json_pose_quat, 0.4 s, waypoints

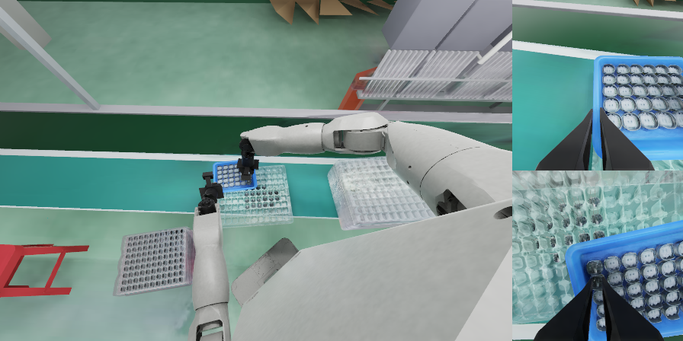R 512 -192 63, -25 23 -94, 67 74 0, 14. L 585 -32 62, 65 -40 -64, -52 -86 1, 11. Base. Head -38 63. Camera 185 10 900, 35 -27 -90, -62 -78 -1
{"right": {"position": [0.512, -0.192, 0.063], "rotation": [0.162, -0.356, -0.918, -0.061], "gripper": 0.014}, "left": {"position": [0.585, -0.032, 0.062], "rotation": [0.119, 0.873, -0.241, 0.408], "gripper": 0.011}, "base": [0.000, 0.000, 0.000], "head": [-0.660, 1.103]}

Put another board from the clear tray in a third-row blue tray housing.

{"right": {"position": [0.499, -0.193, 0.085], "rotation": [0.160, -0.342, -0.924, -0.065], "gripper": 0.013}, "left": {"gripper": 0.003}, "base": [0.000, 0.000, -0.001]}
